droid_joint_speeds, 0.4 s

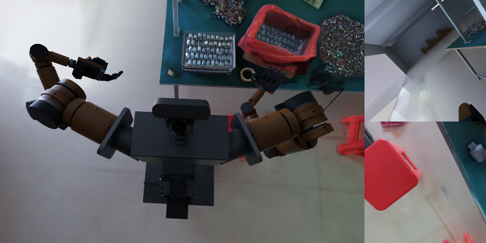R joints 92 -97 -81 -66 68 -58 -71, 439 -541 66, 16 -11 -98, -29 95 -15, 41, tips -94 -77 146, -97 -117 153, -74 -135 147, -38 -90 41, -19 -109 34. L joints -70 -54 -154 94 -108 -124 -16, 440 519 206, 93 4 -35, 4 -100 0, 151, tips -94 46 167, -183 208 115, -160 232 111, -37 90 43, -18 109 35. Camera -223 -6 1337, 26 0 -97, 5 -100 1

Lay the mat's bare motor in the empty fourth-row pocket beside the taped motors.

[0.03, 0.02, -0.01, 0.08, 0.00, -0.02, 0.00, 0.74, 0.000, 0.000, 0.000, 0.000, 0.000, 0.000, 0.000, 0.000, 0.000, 0.000, 0.000, 0.000, 0.000, 0.000, 0.000, 0.00, 0.00, 0.00, 0.00, 0.00, 0.00, 0.00, 0.00, 0.000, 0.000, 0.000, 0.000, 0.000, 0.000, 0.000, 0.000, 0.000, 0.000, 0.000, 0.000, 0.000, 0.000, 0.000]
